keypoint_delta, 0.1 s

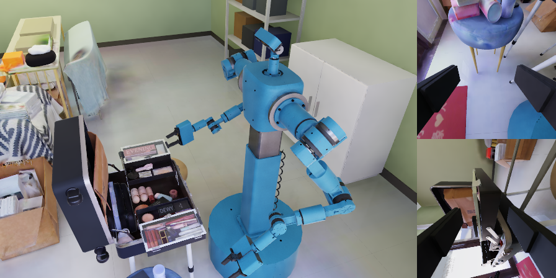R -236 1133 1635, -81 15 -57, 12 99 9, 60. L 83 1270 851, -71 67 -21, -28 0 96, 72. Base. Camera 1284, 0 56 83, 100 0 0

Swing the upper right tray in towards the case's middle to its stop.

R500504505498495500499504501 L500500500500500500500500500 B500500500
